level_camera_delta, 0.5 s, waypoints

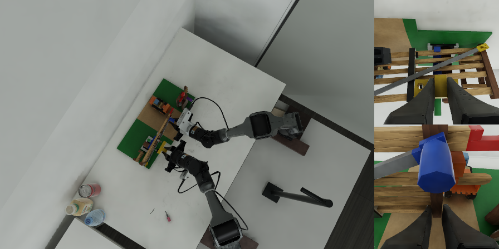R -67 1392 248, -75 48 45, 50 -3 87, 12. L -91 1321 105, -61 71 34, -49 0 -87, 14. Camera 1440, 0 99 17, 100 0 0

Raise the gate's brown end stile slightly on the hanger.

R500500500500500500497 L497506502500499499486
